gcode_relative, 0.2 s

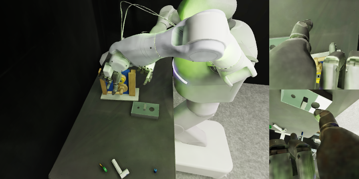R 333 31 186, 20 34 -92, -44 -80 -40, 56, tips -57 -56 202, -55 -123 201, -29 -73 101, -9 -76 96, 11 -84 87. L 519 193 266, 28 51 -81, 58 -77 -28, 58, tips -52 63 199, -51 132 198, -23 80 98, -2 81 92, 15 86 84. Camera 364 727 826, 4 -70 -72, -100 -5 0

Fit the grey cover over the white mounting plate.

T1 G91 G1 X-2.9 Y7.4 Z-9.1 A-2.2 B-1.5 C1.7 S58.8
T2 G91 G1 X0.0 Y0.0 Z0.0 A0.0 B0.0 C0.0 S59.3
